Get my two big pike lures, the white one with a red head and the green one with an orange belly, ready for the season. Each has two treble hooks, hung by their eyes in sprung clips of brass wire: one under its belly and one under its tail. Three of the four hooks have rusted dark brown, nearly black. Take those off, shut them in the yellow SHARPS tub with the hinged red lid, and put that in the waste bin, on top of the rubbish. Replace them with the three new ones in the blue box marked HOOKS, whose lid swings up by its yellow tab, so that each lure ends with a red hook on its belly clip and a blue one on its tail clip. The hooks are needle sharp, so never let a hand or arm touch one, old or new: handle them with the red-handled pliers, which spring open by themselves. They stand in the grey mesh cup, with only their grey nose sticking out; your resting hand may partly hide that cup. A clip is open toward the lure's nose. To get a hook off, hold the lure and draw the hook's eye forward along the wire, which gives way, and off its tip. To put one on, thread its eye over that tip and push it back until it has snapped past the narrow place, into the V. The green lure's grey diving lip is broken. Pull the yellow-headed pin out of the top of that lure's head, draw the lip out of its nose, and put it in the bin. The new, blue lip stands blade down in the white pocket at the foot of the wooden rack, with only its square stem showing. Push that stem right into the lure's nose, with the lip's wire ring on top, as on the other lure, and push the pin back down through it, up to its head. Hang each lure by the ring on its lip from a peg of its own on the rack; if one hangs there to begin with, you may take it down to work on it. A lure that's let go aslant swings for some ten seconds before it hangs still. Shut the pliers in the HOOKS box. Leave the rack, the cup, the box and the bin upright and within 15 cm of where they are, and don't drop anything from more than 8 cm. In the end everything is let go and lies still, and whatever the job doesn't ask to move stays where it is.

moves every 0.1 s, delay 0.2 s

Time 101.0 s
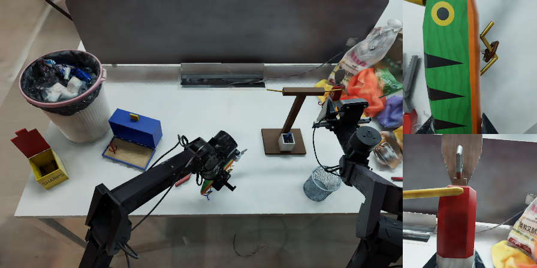C556 R605666396491495599600498509024 L507702347515595529568511427035

R505513501492502503490 L481471523523531501490
R501516500492502503490 L478467524523531501490
R498517500493501503490 L477464524523532501490
R495519500494501503490 L472461526523532501490
R493520500494501503490 L470460526523532501490
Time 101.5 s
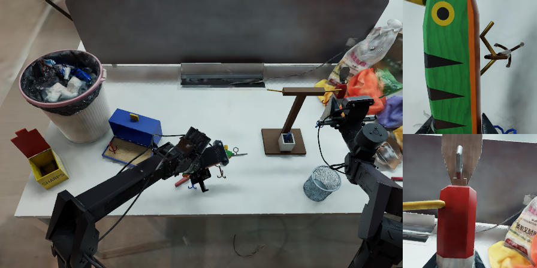C556 R606665396491497600600499509024 L497694356531584545528537411035

R494520500494500502490 L469460526523533501490
R496519500494500502490 L470460525523533501490
R500518499494501502490 L472463523523534501490
R503519499493501502490 L474464522523534501490
R503519499493501502490 L477469520523534501490
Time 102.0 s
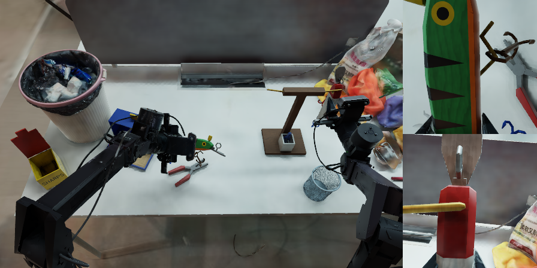C556 R603665397491496599600499509024 L480682369551571548486562423035

R503519500493501502490 L478477518521534502490
R503517500494501502490 L479481516521534502490
R503512500496501502490 L479481515521534501490
R502508500 L480482514521534501490
R501506500 L479483512520534501490
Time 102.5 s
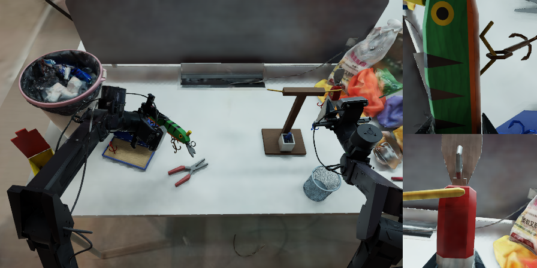C556 R603668396491500600600501509024 L469674382572559538455580461035

R501504500 L488487502512523500490
R501503500 L498490491505512498490
R501502501 L505488490501505496490
L506486493501503495490
L503486494501502496490
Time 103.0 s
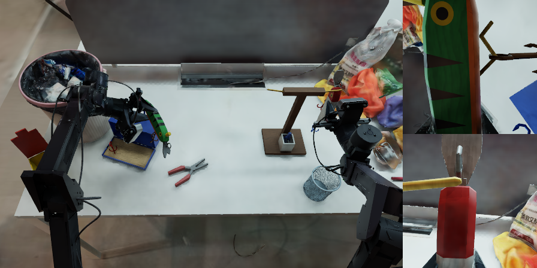C556 R604669396491501600600501509024 L462673387579556526445583489035

L502487495501501497490
L501489496
L501491497
L501496498
hold
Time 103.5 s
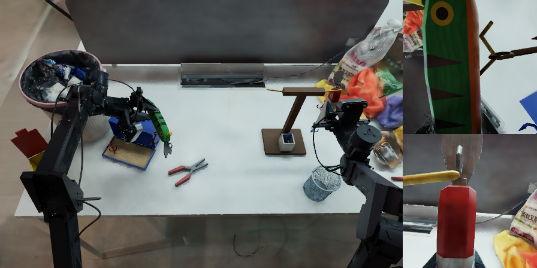C556 R604670396492502600600502508024 L463670386581553525447584491035

hold
hold
hold
hold
hold
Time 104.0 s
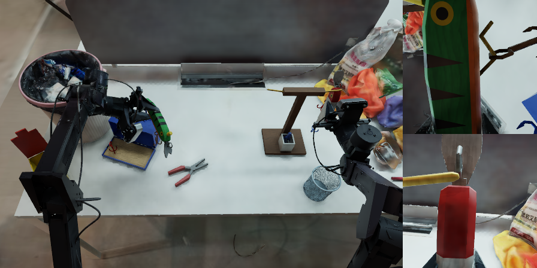C556 R604670396492502600600502508024 L464670385581553525447585490035

hold
hold
hold
hold
hold
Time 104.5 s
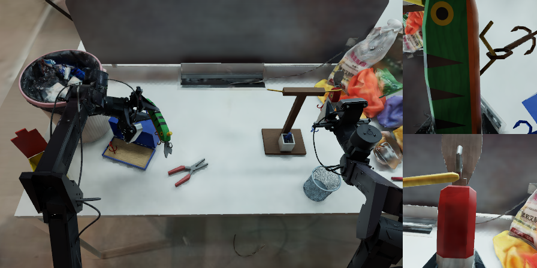C556 R604669396492502600600502508024 L464670385581553525448585490035

hold
hold
hold
hold
hold
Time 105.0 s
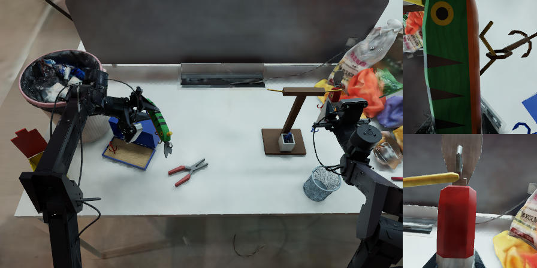C556 R604669396492502600600502508024 L464670385581553525448585490035

hold
hold
hold
hold
hold
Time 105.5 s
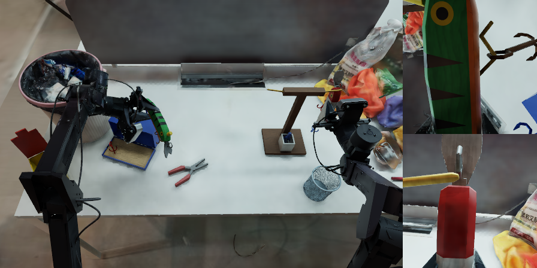C556 R604669396492502600600502508024 L464670385581553525448585490035

hold
hold
hold
hold
hold
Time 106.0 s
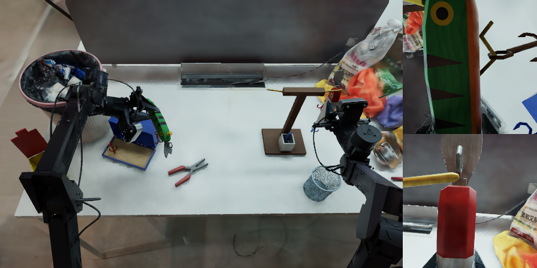C556 R604669396492502600600502508024 L464670385581553525448585490035

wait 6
R504500498500502500490
R509500497500503500490
R511501494500505499490
R510501492500506499490
R505499493500505500490
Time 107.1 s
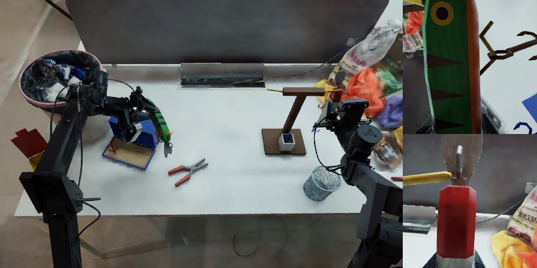C556 R606670396495502600600502505024 L464670385581553525448585490035

R502496493501504499490
R499496492501503499490
R495498494
R493499497
R494499498
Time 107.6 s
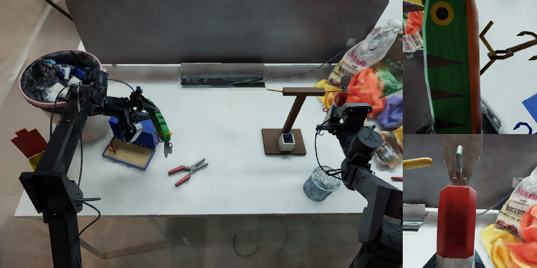C556 R608671393501502600600502499024 L464670385581553525448585490035

R496498498
R498497498
R499497498
R499497498
R499497499
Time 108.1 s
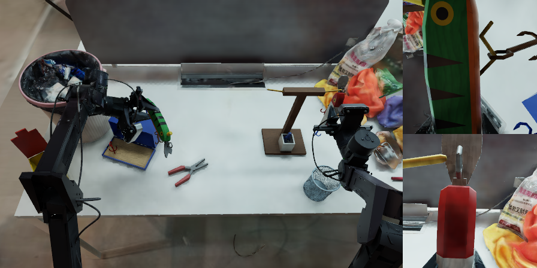C556 R606671393500502600600502499024 L464670385581553525448585490035

R499498499
hold
hold
hold
hold
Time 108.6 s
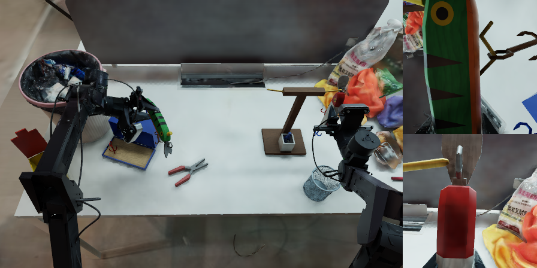C556 R606671392501502600600501499024 L464670385581553525448585490035

hold
R498500500
R496499500
R494500500
R492501500
R490502500
R489502500
R493501500
R494501500
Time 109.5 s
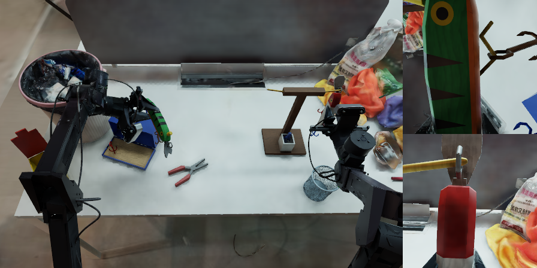C556 R602671392501502600600501499024 L464670385581553525448585490035

R493502500
R493502500
R495502500
R495503500
R495504500
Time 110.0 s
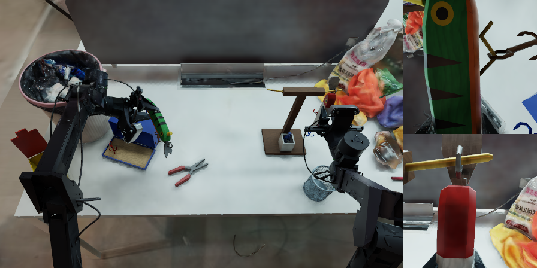C556 R599672392501502600600501499024 L464670385581553525448585490035

R496503500
R499503500
R500503500
R500502500
R500502500
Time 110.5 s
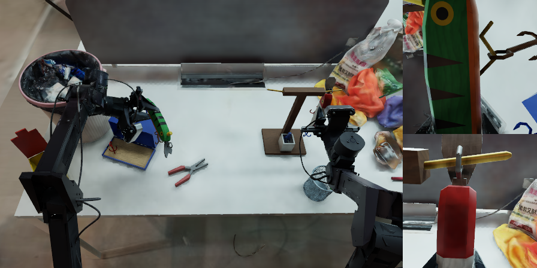C556 R597672392501501600600501499024 L464670385581553525448585490035

R500502501
R501502501
R500502500
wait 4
R500501500500501500522
R500501500500501500522
R501501500500500500518
R500504500
R499505500
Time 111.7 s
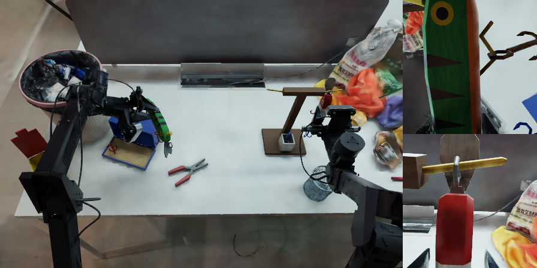C556 R597671392502500600600501498044 L464670385581553525448585490035

R499504500
R499504500
R500504500
R500502500
R500502488
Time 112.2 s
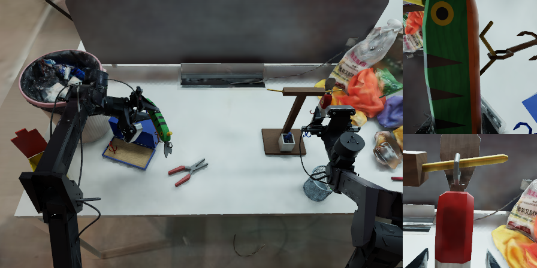C556 R597672392501501600600501499044 L464670385581553525447585490035

R501501475
R499497469
R498492470502501499500
R487504477497501499489
R478516483493502499489
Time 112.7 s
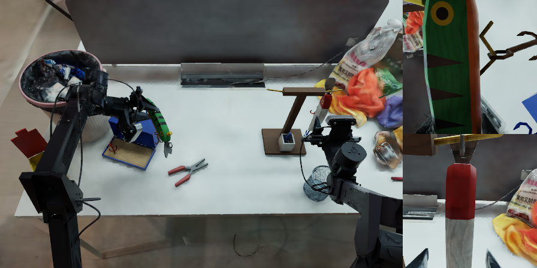C556 R596675382501504600600501499044 L464670385581553525447585490035

R467531490487502499494
R462540493483503499500
R468545492478501499500
R476547489475499500500
R491529492483500500500
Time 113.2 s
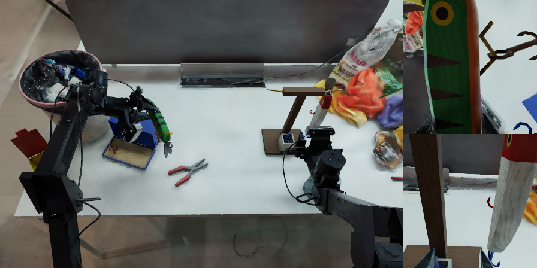C556 R580690377501526597600500499034 L464670385581553525447585490035

R498510496493501500500
R502497500
R502494502
R502494502
R502494502
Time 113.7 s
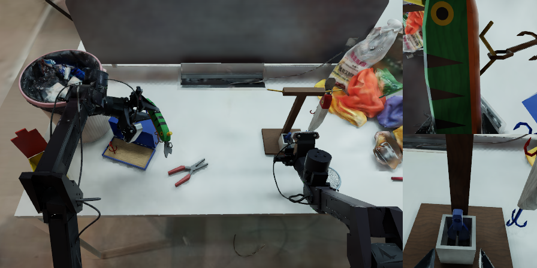C556 R577698375500541591600501500034 L464670385581553525447585490035

R501496501
R501498500
hold
hold
hold
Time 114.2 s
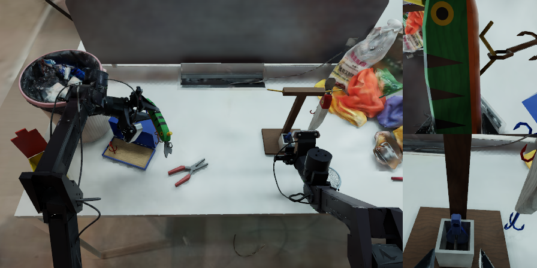C556 R577697375501540592600500499034 L464670385581553525447585490035

hold
R498503508501500499500
R497505515502501498500
R497505515503501498500
R497504513
R498503512
R498503511
R498503507
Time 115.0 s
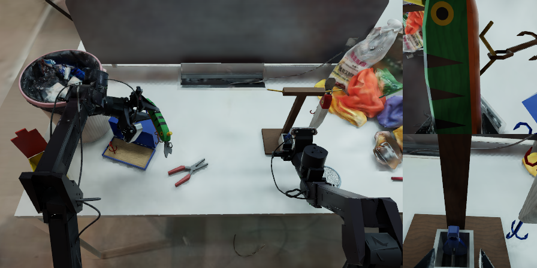C556 R577699381503538593600499497034 L464670385581553525447585490035

R498502507
R499503508
R499504508
R499505508
R499503505
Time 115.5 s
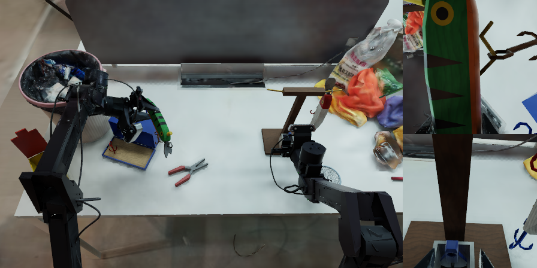C556 R577700384503538593600499497034 L464670385581553525447585490035

R498502502
R498502501
R499502501
R499502501
R499501501500500500466
R499500501500500500466
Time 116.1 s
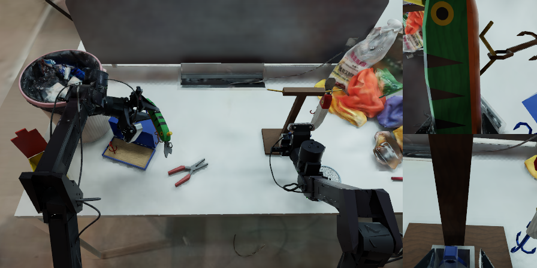C556 R577701385503538593600499497034 L464670385581553525447585490035

R499500501500500500479
R500500501500500500491
R500500500500500500491
R500500500500500500491
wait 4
R500488500
R500475500
R500462500
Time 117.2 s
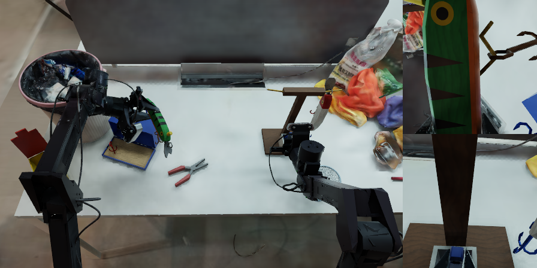C556 R577701385503538592600499498010 L464670385581553525447585490035

R500457499
R489470491493503503491
R477482483486507507491
R459504470475513514491
R448520461468518518491
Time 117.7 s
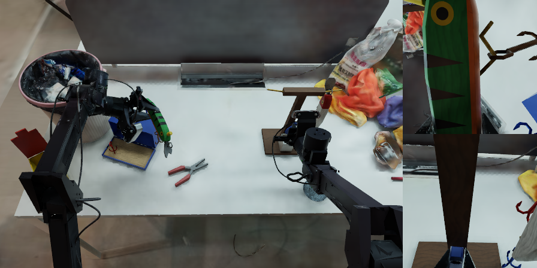C556 R573684384505542591600502494010 L464670385581553525447585490035

R445530455463521520491
R446531452462522520491
R448533451462523520491
R448532449461524519491
R446530449461523519491
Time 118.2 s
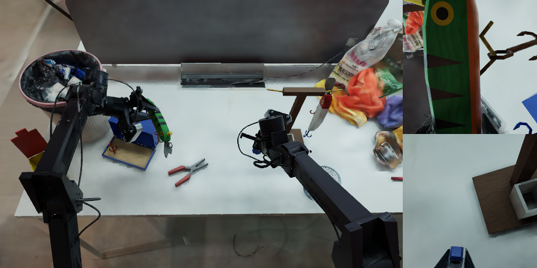C556 R545692369506581558590521462010 L464670385581553525447585490035

R444528448461523520491
R444526448461523519491
R444524448462522519491
R442522448462522519491
R441520449461522519491
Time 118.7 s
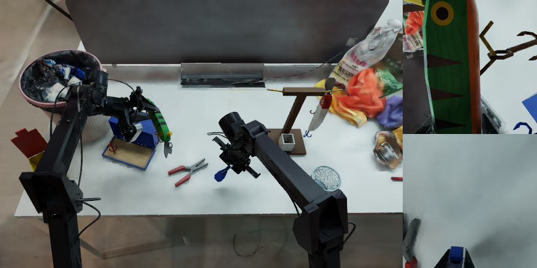C556 R516704350486599508565515425010 L464670385581553525447585490035

R464511466474515512491
R487503482487507504491
R501497493496502500491
R503498495497501499491
R503499494497501499491
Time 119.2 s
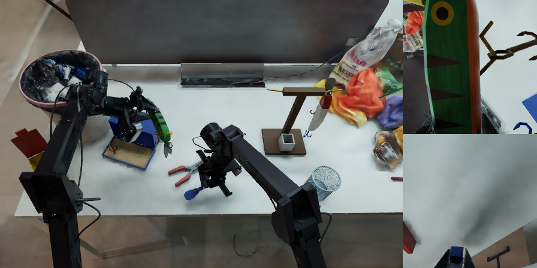C556 R500709339468593483548501412010 L464670385581553525447585490035

R503499494497501499491
R502499496
R501498497
R500499498
hold
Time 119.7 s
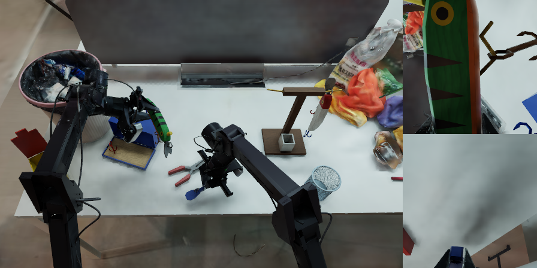C556 R502709338469593481547498412010 L464670385581553525447585490035

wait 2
R499506499
R498512499
R497512500
R496511501
R497511500
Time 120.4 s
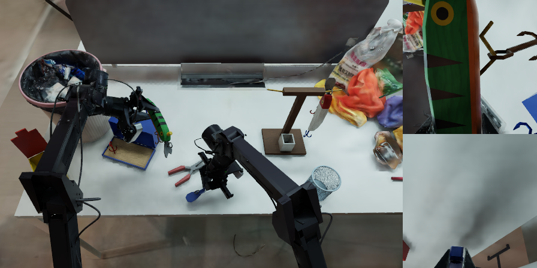C556 R502712338469593481547498412010 L464670385581553525447585490035

R498512500
R498510500
R498510500
R499512500
R499512500
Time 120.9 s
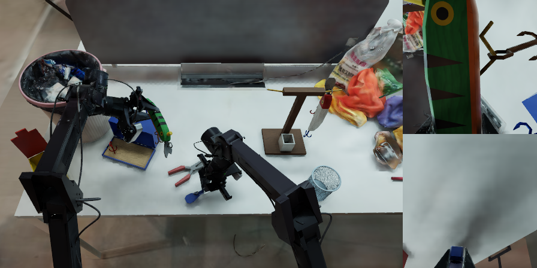C556 R501715338468593482547499412010 L464670385581553525447585490035

R499509500
R499506500
R499505500499500500516
R499505500499500500516
R500505500499500500513
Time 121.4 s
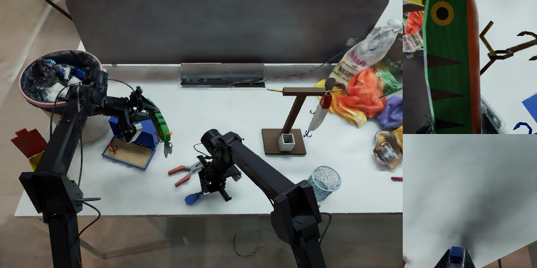C556 R501716338468593481547499412011 L464670385581553525447585490035

R500503500
hold
hold
hold
hold
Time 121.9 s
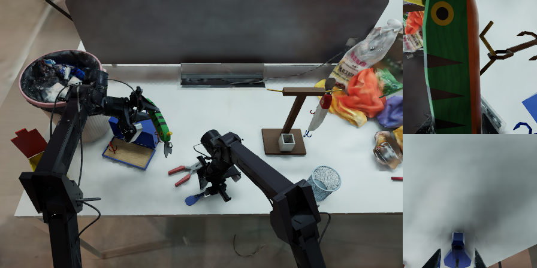C556 R501718338468593481547498412024 L464670385581553525447585490035

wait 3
R505486503501499500500
R510472506501498500500
R512467505507485503527
R513469502512472506527
R510474499518458508516
R507476498522450510500
R507478498524446511500
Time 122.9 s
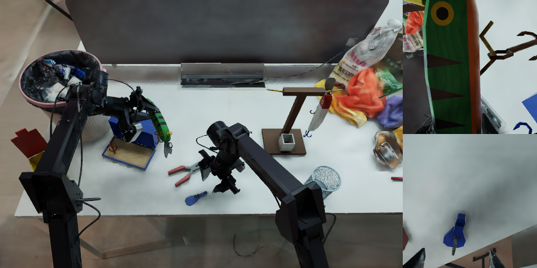C556 R505707339467593482569511428051 L464670385581553525447585490035

R508480499524445511500
R508480499524445511500
R508479498524444511500
R507479497525444511500
R507479497526444510500
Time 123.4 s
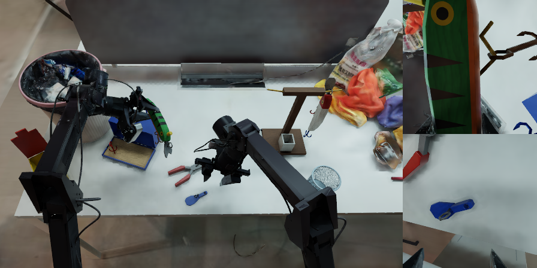C556 R508699339465593487593537509051 L464670385581553525447585490035

R506479497526445510500
R506479497527445509500
R506479497527445509500 L516504489500504500490
R506479497527445509500 L533509478500507500490
R506479497527445508500 L546511471501509499490
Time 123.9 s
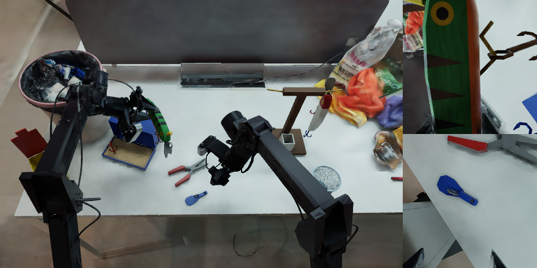C556 R510691338461592491545527585051 L464670384581553524447584490035

R506479496527446508500 L549509471502510499490
R506479496528446507500 L544509473502509500490
R505479496529446507500 L542510474501509500490
R506479496529446506500 L542512473501510500490
R506479496529446505500 L542512472501511500490
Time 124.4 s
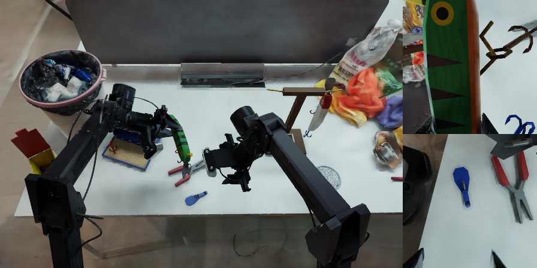C556 R514682337458591496465488593051 L485676369584553511447585498035

R506479496530446505500 L542513471501512500490
R505478497530446506500 L542513471501512500490
R505478497530446506500 L542513470501513500490
R506479496530447505500 L542514470501513500490
R503485496520465503500 L526512482500508500490
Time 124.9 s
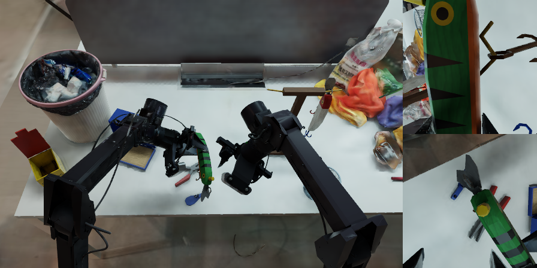C556 R517675336454589499414456527051 L505681354585553495448585509035

R501491497510484502500 L510509494499503500490
R500495497503495501500 L500505502
R499496498 L499503503
R499496498 L501503501
R499496498 L502504500
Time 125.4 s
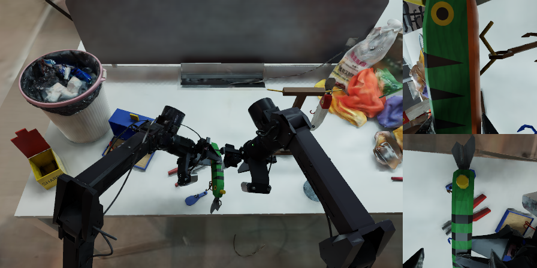C556 R518672336452588500412452493051 L511683349584553489448585513035

R499496498 L502502500
R500498499
hold
hold
hold
